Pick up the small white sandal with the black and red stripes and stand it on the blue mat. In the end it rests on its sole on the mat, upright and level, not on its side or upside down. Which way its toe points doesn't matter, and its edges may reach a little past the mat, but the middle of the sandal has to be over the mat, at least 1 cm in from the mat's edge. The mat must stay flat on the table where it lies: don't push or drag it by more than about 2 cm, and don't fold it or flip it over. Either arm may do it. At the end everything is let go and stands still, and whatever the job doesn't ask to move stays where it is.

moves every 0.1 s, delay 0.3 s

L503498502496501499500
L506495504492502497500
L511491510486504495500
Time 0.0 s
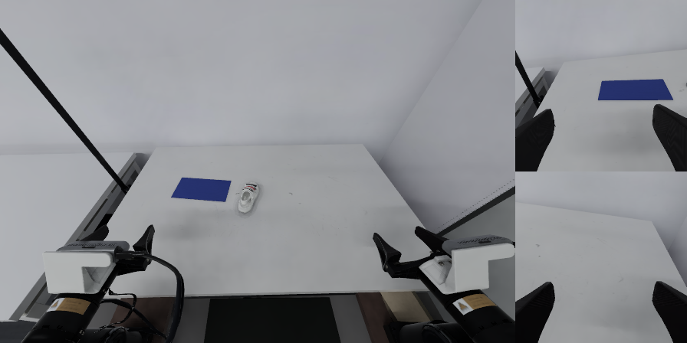C545 R578599296495530595599491508088 L430595297496521598600508502089

L516487515482505493500
L521487523479506493500
L524489528478506494500
L526493532478505494500
L527495534479504495500
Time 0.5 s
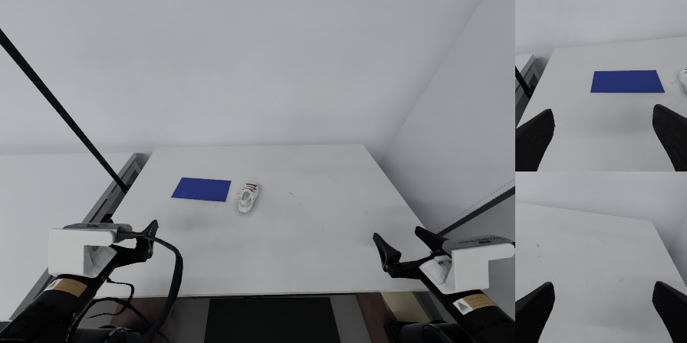C545 R578599296495530595599491508088 L433592301502540592600503496089

L520497525484503497500
L521499525485503498500
L525502526484503498500
L526500526486503498500
L527503525485502498500
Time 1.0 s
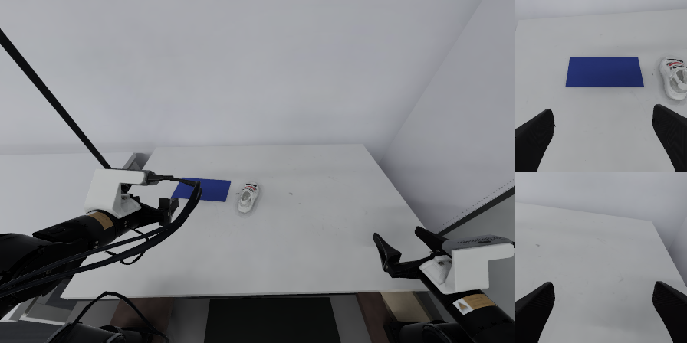C545 R578599296495530595599491508088 L442590313509562578600497491089

L529504525484502499500
L531504525484503499500
L533506523484503499500
L533507521484503499500
L534507519484503500500
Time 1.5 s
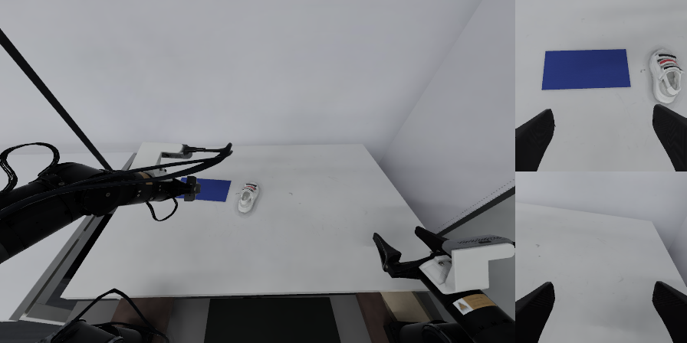C545 R578599296495530595599491508088 L452592326512577562599494487089

L524502509489502500500
L524502506489501501500
L528503507488501501500
L533506510486502501500
L523501503490501501500
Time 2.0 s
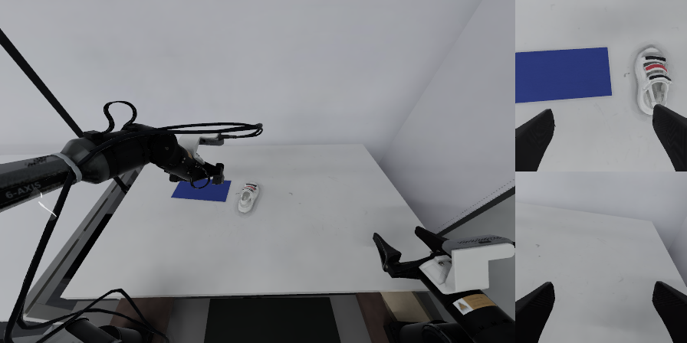C545 R578599296495530595599491508088 L465597338514588546599493485089

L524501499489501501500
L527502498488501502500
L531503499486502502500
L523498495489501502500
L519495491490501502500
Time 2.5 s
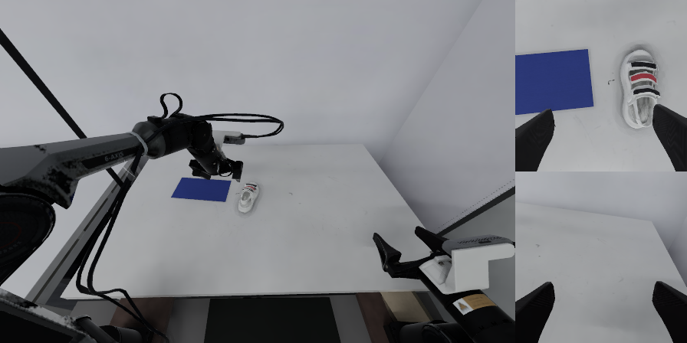C545 R578599296495530595599491508088 L476604345511594532598494483089

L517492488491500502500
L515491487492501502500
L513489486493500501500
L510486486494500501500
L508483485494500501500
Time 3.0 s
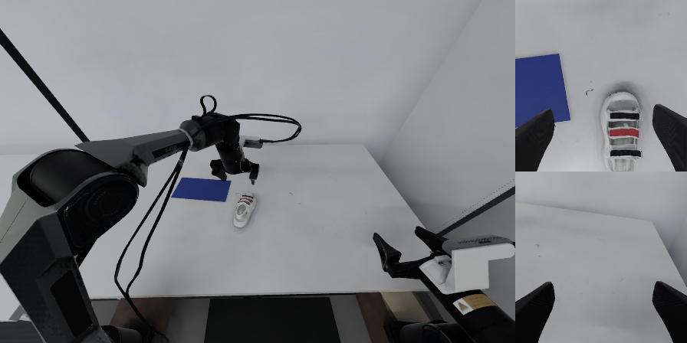C545 R578599296495530595599491508088 L487613349508598518598496481089

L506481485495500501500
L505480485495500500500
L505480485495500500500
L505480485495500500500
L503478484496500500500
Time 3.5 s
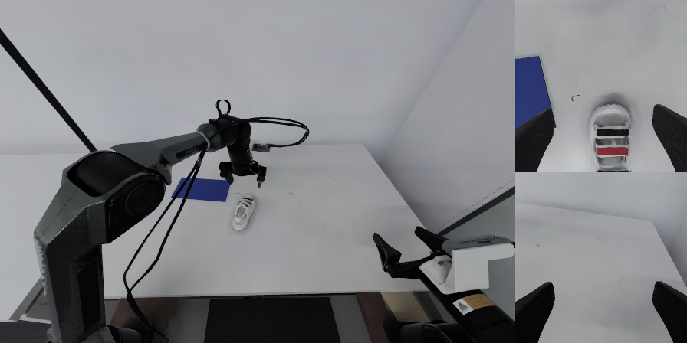C545 R578599296495530595599491508088 L491617350506599513598497480089

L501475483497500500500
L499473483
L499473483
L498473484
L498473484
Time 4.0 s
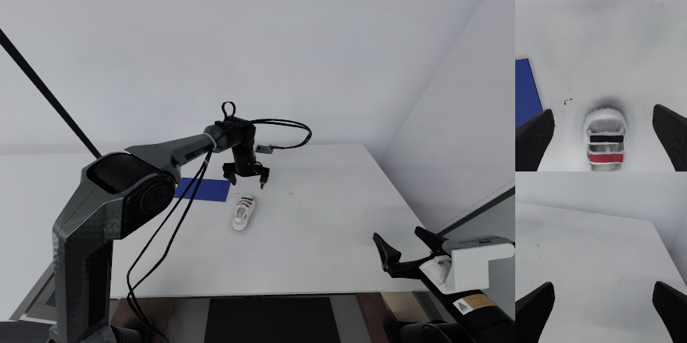C545 R578599296495530595599491508088 L493618350506599511598497479089

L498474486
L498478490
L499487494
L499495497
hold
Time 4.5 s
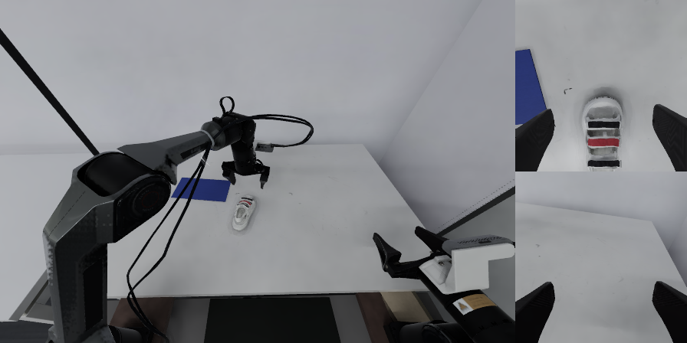C545 R578599296495530595599491508088 L492613347506599509598496480089

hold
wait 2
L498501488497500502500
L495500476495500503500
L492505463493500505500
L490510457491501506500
